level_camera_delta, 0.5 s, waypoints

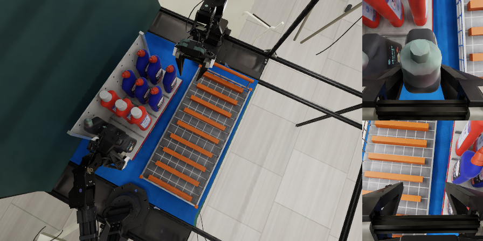R 34 701 330, -22 75 -62, -94 2 35, 62. L -247 786 61, 22 88 42, 86 3 -52, 41. Camera 1029, 0 98 21, 100 0 0

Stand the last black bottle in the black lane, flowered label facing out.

R504513506508501501501 L499514503500500497459
